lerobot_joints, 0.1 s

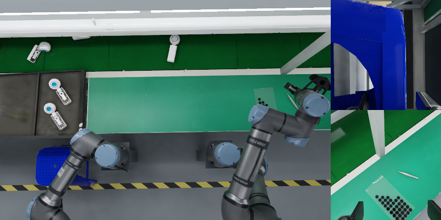R joints -110 -54 -112 -77 81 16, 257 -589 411, 36 -30 -88, -63 -77 1, 88. L joints 57 -185 -56 -119 50 90, -172 785 -315, 99 13 1, -1 0 100, 66. Camera -17 6 1494, 19 0 -98, -2 -100 0
{"right_j1.pos": -110.3, "right_j2.pos": -54.3, "right_j3.pos": -111.7, "right_j4.pos": -77.4, "right_j5.pos": 80.9, "right_j6.pos": 16.2, "right_grip.pos": 100, "left_j1.pos": 56.9, "left_j2.pos": -184.9, "left_j3.pos": -56.5, "left_j4.pos": -119.2, "left_j5.pos": 49.8, "left_j6.pos": 89.7, "left_grip.pos": 75}

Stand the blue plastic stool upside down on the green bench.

{"right_j1.pos": -110.3, "right_j2.pos": -54.3, "right_j3.pos": -111.7, "right_j4.pos": -77.4, "right_j5.pos": 80.9, "right_j6.pos": 16.2, "right_grip.pos": 100, "left_j1.pos": 55.8, "left_j2.pos": -183.8, "left_j3.pos": -59.0, "left_j4.pos": -117.4, "left_j5.pos": 48.8, "left_j6.pos": 89.6, "left_grip.pos": 71}
